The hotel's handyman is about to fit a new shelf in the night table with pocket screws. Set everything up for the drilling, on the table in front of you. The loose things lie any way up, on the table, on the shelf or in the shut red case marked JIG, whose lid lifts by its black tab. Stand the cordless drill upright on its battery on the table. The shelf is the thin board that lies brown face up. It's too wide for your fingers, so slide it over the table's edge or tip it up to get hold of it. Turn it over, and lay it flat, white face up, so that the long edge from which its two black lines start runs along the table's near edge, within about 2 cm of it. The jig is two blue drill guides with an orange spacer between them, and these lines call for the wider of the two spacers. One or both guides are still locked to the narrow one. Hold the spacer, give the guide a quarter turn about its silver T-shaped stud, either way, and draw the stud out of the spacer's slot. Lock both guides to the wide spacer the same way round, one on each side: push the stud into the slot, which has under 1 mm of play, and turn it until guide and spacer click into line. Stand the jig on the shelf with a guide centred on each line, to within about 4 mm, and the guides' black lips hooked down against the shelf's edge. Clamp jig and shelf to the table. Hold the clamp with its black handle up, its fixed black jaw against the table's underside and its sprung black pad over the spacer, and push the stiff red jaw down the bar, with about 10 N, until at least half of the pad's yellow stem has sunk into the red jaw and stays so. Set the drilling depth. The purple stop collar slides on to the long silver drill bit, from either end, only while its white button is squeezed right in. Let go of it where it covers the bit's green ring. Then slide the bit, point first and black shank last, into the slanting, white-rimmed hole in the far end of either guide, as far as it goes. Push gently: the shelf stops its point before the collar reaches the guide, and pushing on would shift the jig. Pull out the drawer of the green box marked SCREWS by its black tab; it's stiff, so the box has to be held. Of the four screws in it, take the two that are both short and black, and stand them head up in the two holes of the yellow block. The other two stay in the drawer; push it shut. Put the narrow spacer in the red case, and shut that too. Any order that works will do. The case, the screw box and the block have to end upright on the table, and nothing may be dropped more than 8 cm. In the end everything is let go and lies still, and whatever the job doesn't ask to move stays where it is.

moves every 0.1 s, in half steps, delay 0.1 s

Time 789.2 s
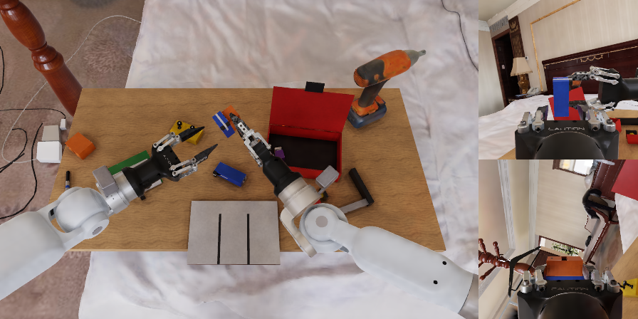C561 R494662370439487578515595527060e613649262 L482665360581497559558514420052e365638252

hold
hold
hold
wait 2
L515500511
L532498522
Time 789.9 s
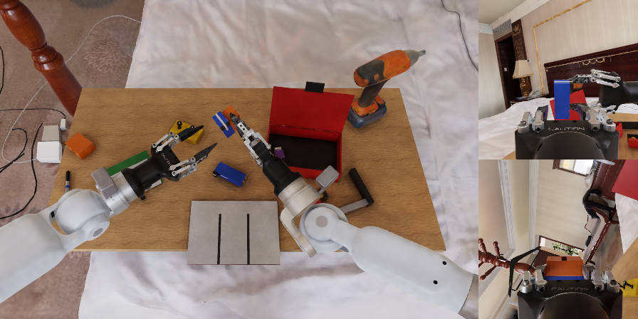C561 R494662370439487578515595527060e613649262 L482665361581497559559513420052e365640253

L540494527
L538492530
L526494524
L517494515
L507496510502498500466
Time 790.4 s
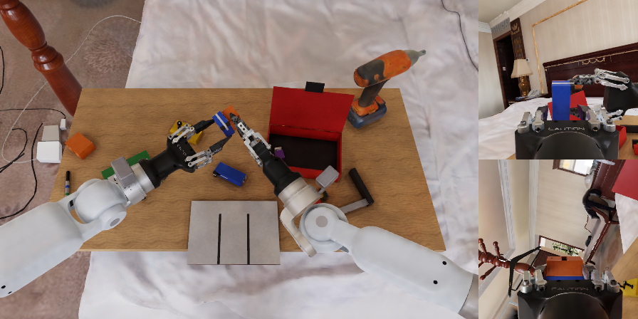C561 R494662370439487578515595527060e613649262 L490665366581497559559513420052e369642258

L504496504502500500466
L502498502500500500476
L502498502500500500490
L502496502500500500490
L502496500500500500490
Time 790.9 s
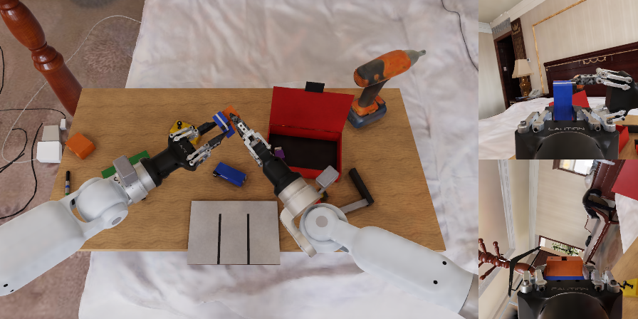C561 R494662370439487578515595527060e613648262 L490665367581497559559514420030e369643259

R500500500487504491490 L502498500513496507490
R500500500475508484490 L502498500523492514490
R500494496473510482490 L504494498527490516490
R500496496475510482490 L504496498527490518490
R500496496475510482490e493480517 L504498496527492518490
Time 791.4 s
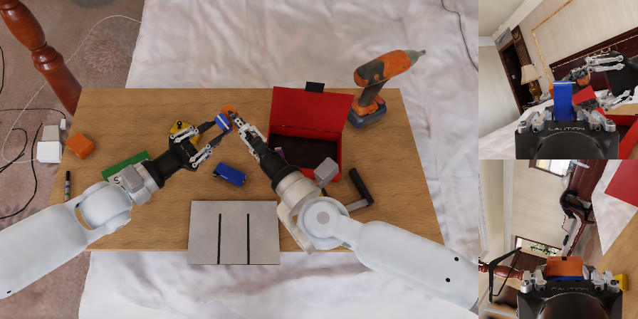C561 R494662370444510583529595508060e614641265 L490664367576496564561537430030e370643259

R498498496473510482490e487486521 L504498496527492518490e502516496
R498496498473510482490 L504496498525490516490e504518496
R498494498473510482490 L502494498525490516490
R498492498475510482490 L502494498527492516490
R498496500475510482490e463488541 L502498498527492516490
